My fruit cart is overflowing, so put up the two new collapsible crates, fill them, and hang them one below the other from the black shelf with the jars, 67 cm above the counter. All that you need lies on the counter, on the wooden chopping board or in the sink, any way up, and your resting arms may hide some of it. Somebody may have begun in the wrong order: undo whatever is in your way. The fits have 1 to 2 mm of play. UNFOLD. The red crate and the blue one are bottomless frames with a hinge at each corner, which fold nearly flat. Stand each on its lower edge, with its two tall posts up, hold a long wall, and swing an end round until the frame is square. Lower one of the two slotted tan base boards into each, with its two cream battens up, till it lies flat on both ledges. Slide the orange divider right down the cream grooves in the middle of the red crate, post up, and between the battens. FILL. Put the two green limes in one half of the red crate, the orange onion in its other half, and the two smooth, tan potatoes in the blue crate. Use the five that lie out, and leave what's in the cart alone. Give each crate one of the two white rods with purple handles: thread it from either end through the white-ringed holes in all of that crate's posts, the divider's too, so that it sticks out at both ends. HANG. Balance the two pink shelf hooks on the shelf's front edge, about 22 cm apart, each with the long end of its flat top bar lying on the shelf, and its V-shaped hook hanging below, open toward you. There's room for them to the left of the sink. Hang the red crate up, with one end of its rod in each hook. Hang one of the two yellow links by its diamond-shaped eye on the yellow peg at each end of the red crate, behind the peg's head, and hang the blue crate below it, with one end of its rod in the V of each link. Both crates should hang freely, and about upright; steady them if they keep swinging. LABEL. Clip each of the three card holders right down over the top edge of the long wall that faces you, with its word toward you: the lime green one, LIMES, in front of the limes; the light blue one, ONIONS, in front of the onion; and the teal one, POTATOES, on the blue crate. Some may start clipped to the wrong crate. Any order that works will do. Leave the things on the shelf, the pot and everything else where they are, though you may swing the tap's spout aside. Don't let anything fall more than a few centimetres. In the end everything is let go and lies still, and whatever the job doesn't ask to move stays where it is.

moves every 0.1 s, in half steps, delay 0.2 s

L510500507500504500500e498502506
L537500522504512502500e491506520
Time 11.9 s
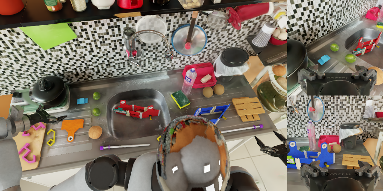C557 R647715336476527593597500525103e602730214 L390719368548560563580500439102e393686242

L574500544508526504500e484510539
L615496561512538507500e476512563
L648488568516550509500e471510583
L675480566521560513500e471504597
L693472553525566519500e472492611
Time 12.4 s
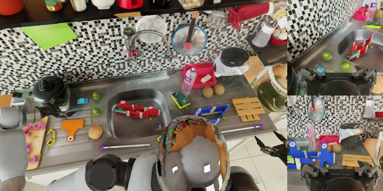C557 R647715336476527593597500525103e602730214 L407718378559558556565507425102e389687252

L702468533527572524500e473476619
L700466511528576530500e477456623
L681470486530578536500e483434619
L656478463530578540500e492414610
L623490447528576544500e499394592
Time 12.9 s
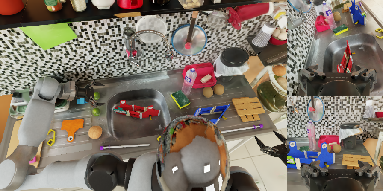C557 R647715336476527593597500525103e602730214 L454710388573563528506535407102e383681280

L584500435525570545500e506380572
L544510430521564549500e515374549
L502516428519558551500e521358521
L468518430515550551500e526360495
L441516437509540549500e531374476
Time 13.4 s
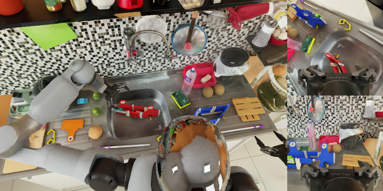C557 R647715336476527593597500525103e602730214 L477709374552585504436542435102e384653298

L425510442507532546500e534386460
L417504445504524540500e535402446
L419500447502518534500e533418440
L422496454500512528500e531434440
L436496458499506522500e527450447
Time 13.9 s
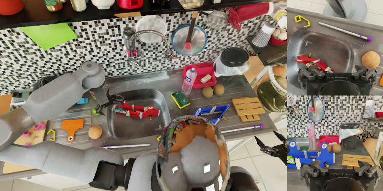C557 R647715336476527593597500525103e602730214 L460711360515599501409514462102e392624291

L452496469499504516500e520466461
L473498480499502510500e511482477
L488500491e505492490
L496502496
hold
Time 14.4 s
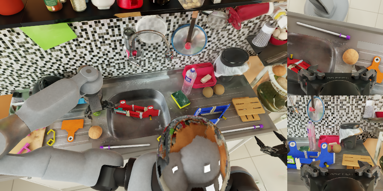C557 R647715336476527593597500525103e603730214 L448710353500600500406500466102e397614281

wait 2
R498498504e504500502
R489490515502494498500e518496505
R474480535502486496500e541492512
R461470550504478494500e563488522
R448464561504472492500e579482528
R438460569503468490500e592472535
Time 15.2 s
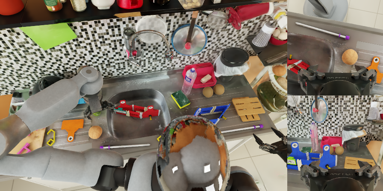C557 R644713340470526592595498532103e608728215 L447710352500600500406500466102e397613280

R426456570503462488500e604462544
R414458567501460486500e609450550
R406466563497458484500e611436556
R401472555493456482500e613420564
R403480545491458481500e608406568
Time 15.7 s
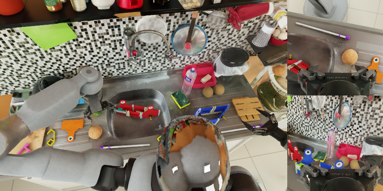C557 R626703357446528579580489559103e631718225 L447710352499600500406500466102e397613280

R406490535489460479500e598392570
R415504523483462477500e588378571
R427512514481466475500e574364572
R444520507479472473500e558356567
R458528498478476471500e540350564
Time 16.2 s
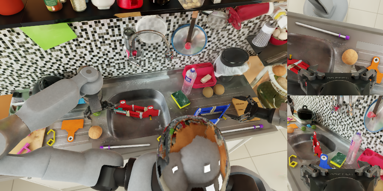C557 R602699365428546552552485584103e655693242 L447710352499600500406500466102e397613280

R476532493478480469500e525348559
R495532490478486469500e509350553
R511532489478492471500e493352546
R529526488480496471500e480360535
R537520488482500471500e472374530
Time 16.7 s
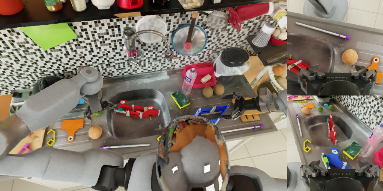C557 R594706364435571528532492594103e663657256 L447710352499600500406500466102e397613280

R541516490483504473500e465386524
R543510490487504475500e461400518
R543506490489504479500e463418512
R537500492493506484500e467436508
R530498496495506488500e474454505
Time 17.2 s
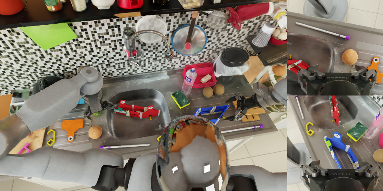C557 R603710361453587517532499595103e656628263 L447710352499600500406500466102e397613280

R518498497496502492500e484472503
R508500498e494488502
hold
hold
hold
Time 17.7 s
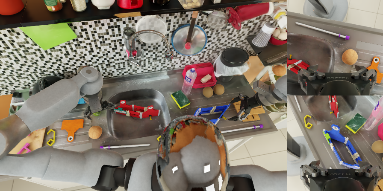C557 R608710360460591515534499594103e651618265 L447710352499600500406500466102e397613280

hold
R532480504495500486500 L535486492504510496500
R564458510490500471500 L567470484508520494500
R593434523486502457500 L600456476514530493460e523472481
R609424524485502451500 L618452471517536491460e525468483
R593432523488500457500 L626452469517540491460
R571448520490500467500e423436546 L628454471517540491460
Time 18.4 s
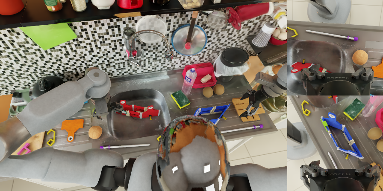C557 R622701361481598506534501594103e642607270 L463703349505600507402506481083e400610278

R535476510495500484500e442456531 L628460475517540491460
R516492503498502494500 L629464477519540491471e520478541
R504502498 L633474479519542491486e525476555
L637480482519542489500
Re480486505 L635490490519542491500
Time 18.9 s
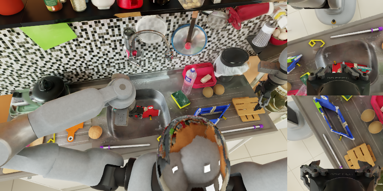C557 R634693364500600500534500594103e629595278 L496693343519596519403516517022e407603282

Re474482507 L634498496519542491500
R504498500 L636512502517542489500e567468590
L636520508517542489500e575476600
L634532511517542489500
Re476486507 L631538519517542489500
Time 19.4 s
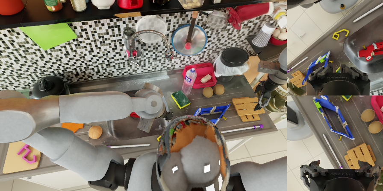C557 R634693364500600500535500594103e626594278 L531692343536590525418518555020e422594300

Re471482508 L625550523515540489500
R504498500 L623556529515536489500
L616564533513534491500
L614568536513534491500
L610572544515534491500
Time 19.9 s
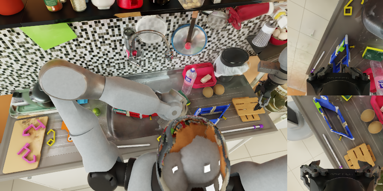C557 R634692364500600500535500594103e623592279 L564704349554581523446513583020e446594326

Re476486507 L608574546515532491500e583582599
Re473486509 L605576552513530489500e571600598
R504500498 L605576552511530489500
L582562547510522493500
L562544542508514494500e529580548
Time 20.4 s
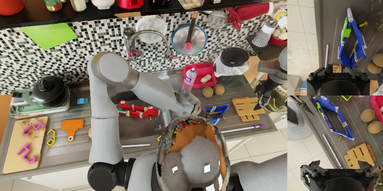C557 R634692364500600500535500594103e621590280 L592723358566574513476504597020e468610349

L533520526504506496500e502556534
Re486492505 L513504513
Re486494505 L506492506
L502496504
L502496504
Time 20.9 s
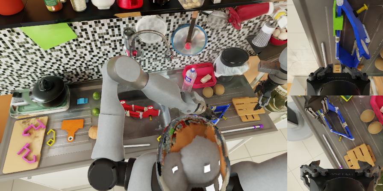C557 R634692364500600501535500594103e620590280 L602732364570571510486500599020e475623357

L502496504
L502496504
hold
hold
hold
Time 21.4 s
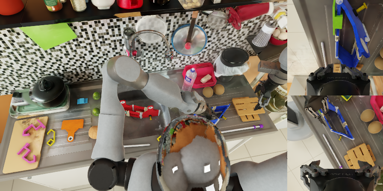C557 R634692364500600500535500594103e619589281 L602731364570571510486500599020e476624357

hold
L504526502
L506552504
L506568500500498502500e506572532
L506562502e496580534
L508548498
L506538500
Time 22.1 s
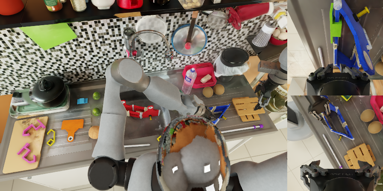C557 R634692364500600500535500594103e619589281 L603740365569571512485499599020e477631361

L504520500502500500480e493536512
L500510498500500500480e489528509
L502500496498500498489
L500500496500502500495
L500500498500502500495
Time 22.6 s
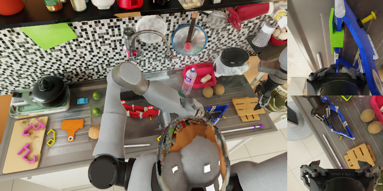C557 R634692364500600500535500594103e619589281 L604746366569571512484499599006e476641364

L500500498500500500495
hold
hold
hold
hold
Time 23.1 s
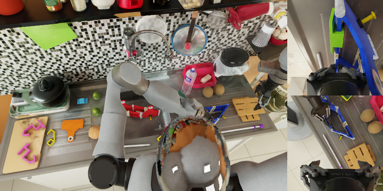C557 R634692364500600500535500594103e619589281 L604746366569571512484499599006e476641364

R473498513500490504500 L491494483500506500495
R449494525500480508500 L482488469500510500495
R422520530501474512460 L471490454500514500495e454512505
R412548527503472516460 L463494442500516500495e448520507
R411576513501476518460 L464498436496516500495
R418588505501480516460e516520539 L469496438498516500495
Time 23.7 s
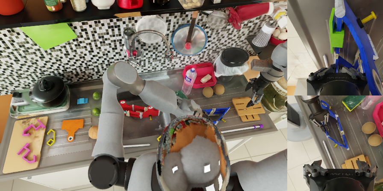C557 R623695369494600501521500598084e619591285 L600745359570571507492498600006e471640365

R424600498501482514460e516524543 L482498471500508500495
R430606494499486514468 L492500492e480524505
R436606490499488514484 Le480532507
R440604491499488514494
R453582489499492510500 L502496500
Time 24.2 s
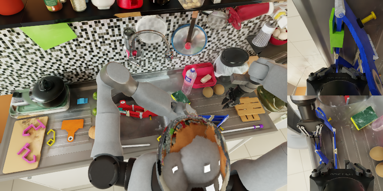C557 R604718371481598502506499600023e624596295 L594745350570571500500499600006e465643365

R464562492500494508500
R480530495 Le490520503
R494510496 Le490520503
hold
hold
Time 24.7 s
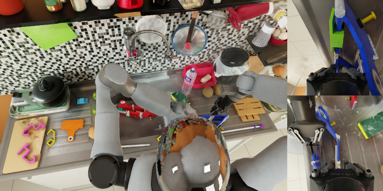C557 R596734370474597500501500600020e627603303 L594745350570571500500499600006e463645366

hold
hold
hold
hold
hold
hold
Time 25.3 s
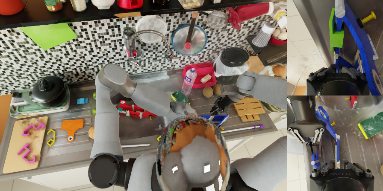C557 R596734370474596501500499600020e627603303 L594745350570571500500499600006e462646366

R490524499
R480552499
R478564491
R482560491
R490536495498500498480
R496514494498500498480
R498502498500498500489
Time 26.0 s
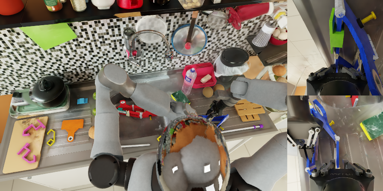C557 R592744370474596501501499600016e627607309 L594745350570571500500499600006e462647366

R500502498500500500495
R500502500500500500495
R500502500500500500495
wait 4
R487500513
R472500527
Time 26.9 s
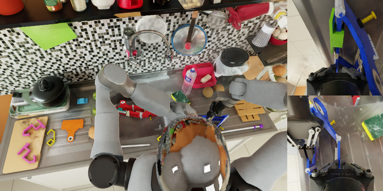C557 R592745370474597501500499600006e627608310 L594745350570571500500499600006e462647366

R464500532
R462500530
R460500526
R459500524
R457500520
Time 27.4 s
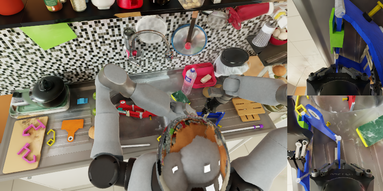C557 R585746376474597501500499600006e623609316 L594745350570571500500499600006e462647366

R455500518
R453500513
R453500509
R458500506
R462500504
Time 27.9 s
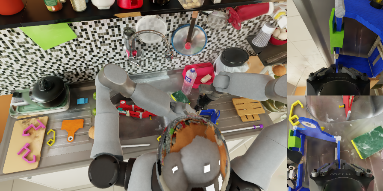C557 R574746380474597501500499600006e617609321 L594745350570571500500500600006e462647366

R476500501
R490500499e506506502
Re508506500
hold
hold
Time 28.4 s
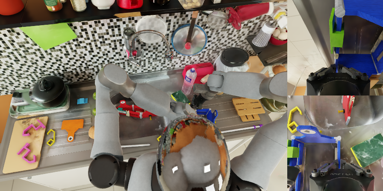C557 R568746381474597501500499600006e615610323 L594745350570571500500499600006e462647366

hold
R498500500500500500520
R500500500500500500520
R500500500500500500517
R500498500500500500505 L498504500
L498504500
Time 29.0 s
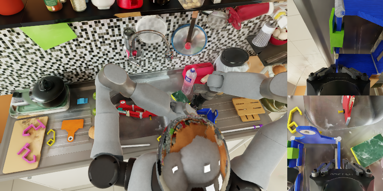C557 R568746381474597501500499600022e615610323 L595744350571571500500499600006e462647366

L498504500
L498504500
R508476500 L498504500
R514452499
R522420503502498498500 L500506500
R528402502502496498500 L502510500498502500495e494524504
R530392502504474492500 L502508500498502500517e490528503
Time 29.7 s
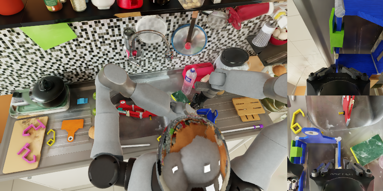C557 R569739380474597500499500600024e616607319 L595745350570571500500499600006e462647366

R530392498507456486500 L502500504498500500517
R524392497511442483500 L502496504500500500514
R520392495513434481500e491466451
R521394491511430481500e495472452 Le490516501
R517394491511430483500 Le488520501
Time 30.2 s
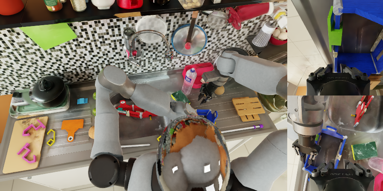C557 R577713378485599497464498593024e614596307 L595746350570571499501501600021e461650367

R514414495509446484500
R508436496507460488500
R506468498504480494500
R500488502502494500500
hold
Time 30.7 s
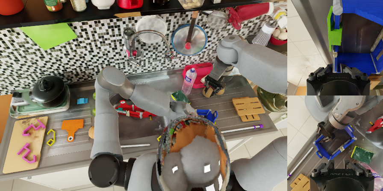C557 R581693375500600499424500566024e613591297 L595746350570571499501501600021e460652367

hold
hold
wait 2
L482482499
L466466500
L442440497500502502500
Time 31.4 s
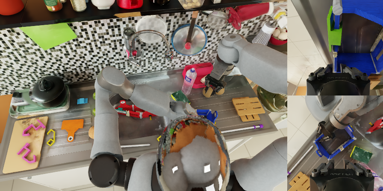C557 R581693376500600500423500564024e613591297 L594745350570571499501500600021e458651366

L424428492502502506500
L410418495503504514500
L402420489503508522500
L396424502505508524500e444382431
L391434508505508524500e450378419
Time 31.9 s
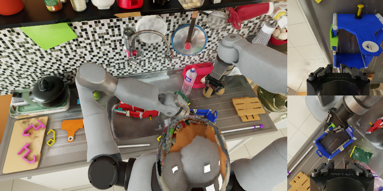C557 R581693376500600500423500564024e613591297 L576730351564577499502500600021e442638359

L382456525504508528500
L380470533504506528500
L385490550505504526500e478434435
L389506556505506526500e497430440
L390528568505504526500
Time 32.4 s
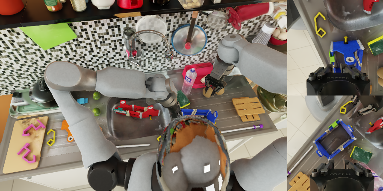C557 R581693376500600500423500564024e613591297 L547717355544590497511498599021e430617343

L396540570503502522500
L402552571501502520500e531468488
L410558575501504520500e548464495
L407564579503504520500
L414570577503502518500
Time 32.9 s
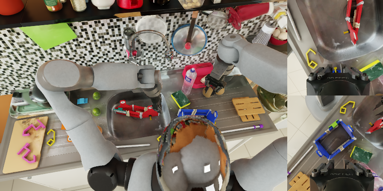C557 R581693376500600500423500564024e613591297 L521727371524597498517498599021e432608336

L418574574501502518500e538514534
L422576574501502516500e544518539
L420576578503502516500
L422576576503502516500
L441560561501502512500
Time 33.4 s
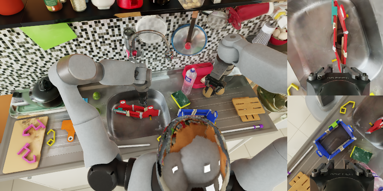C557 R581693376500600500423500564024e613591297 L500745390508600500521499598021e441610343

L455544546502500508500
L476522527
L491508510e514500505
Le512496501
hold
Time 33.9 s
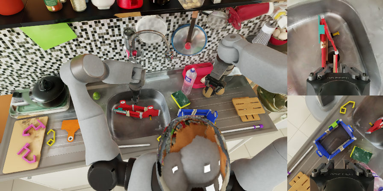C557 R581693376500600500423500564024e613591297 L488757401500600501522499598021e445617350

hold
hold
L498524502
L500548502
L498562496
L498558500502500500500
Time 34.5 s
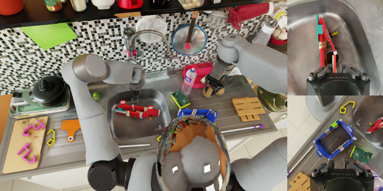C557 R581693376500600500423500564024e613591297 L488760402501600502522498598021e446618351

L500548502
L498538498
L500520500500500500479
L502506500500500500479
L502500500500500500487
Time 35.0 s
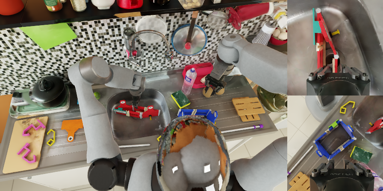C557 R581693376500600500423500564024e613591297 L488771402500600502521498598017e448625356

L502500500500500500495
L502500500500502500495
L502500500500502500495
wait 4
R484504471500514506500 L500476500
R465508442497528512500 L500450500
R445512415495542520500 L515422489500508500495
R429516404493554524500 L528412473500516500495
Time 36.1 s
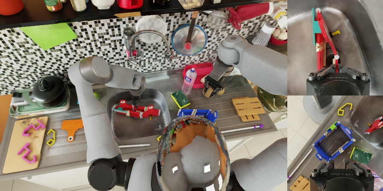C557 R578693372496600499428498570024e614591294 L488769401500600502522498597006e448623355

R417520411491560526500e503486438 L544408458500526500495
R410522425490562528500e503490446 L553410451498530500495
R406522457490564528500 L555412447498532500495e521436451
R401522478490564528500 L553412449500532500495e519440449
R395522508492562528500 L553410449500532502495
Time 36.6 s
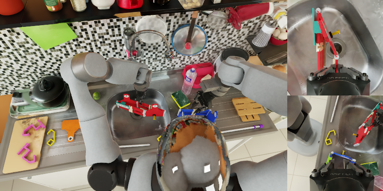C557 R556697353471596501476491597024e616588282 L497747394500600501540499592006e449609345

R394524526491558526500 L553412447500532500495
R418522529491544520500 L544428458500528500495
R442518527495530512500 L534444468500522500495
R471512516498516506500 L517470481500512500495
R492508502 L506488494e490500497
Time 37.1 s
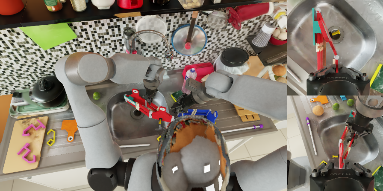C557 R532701358453587515527499596024e614588287 L509727382500600500563500578006e452597334

R502504498 Le490506505
hold
hold
hold
hold
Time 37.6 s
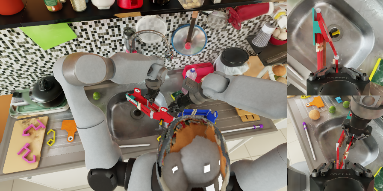C557 R529702359452586516531500595024e613589290 L511724381500600500565499576006e452596333

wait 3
R488526503
R474550505502500500500
R466560498
R468554498
R480530499498498500475
R490510497500498500475e509512517
R496498502500500502485e514510507
